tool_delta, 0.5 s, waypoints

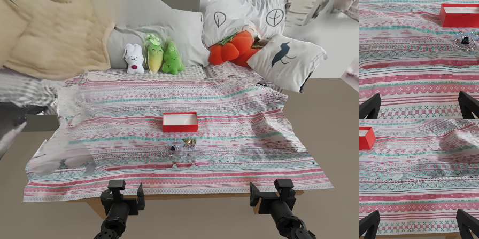R 306 612 287, -1 35 94, 100 1 0, 89. L -181 619 283, 0 37 93, 100 -2 1, 89. Base. Camera 720, 0 70 71, 100 -1 0

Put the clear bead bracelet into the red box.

R500500500500500500499 B525500500
